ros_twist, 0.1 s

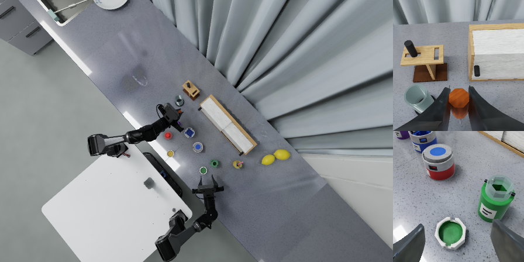R 305 -200 95, 50 67 -55, 80 -60 1, 56. L 429 156 210, 80 2 -60, 2 -100 -1, 15. Camera 358 -55 1299, 6 7 -100, 75 -66 0

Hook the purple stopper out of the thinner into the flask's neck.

right_twist: {linear: {x: 0.000, y: 0.000, z: 0.000}, angular: {x: 0.00, y: 0.00, z: 0.00}}
right_gripper: {position: 0.056}
left_twist: {linear: {x: 0.044, y: 0.012, z: -0.007}, angular: {x: 0.00, y: 0.00, z: 0.00}}
left_gripper: {position: 0.000}
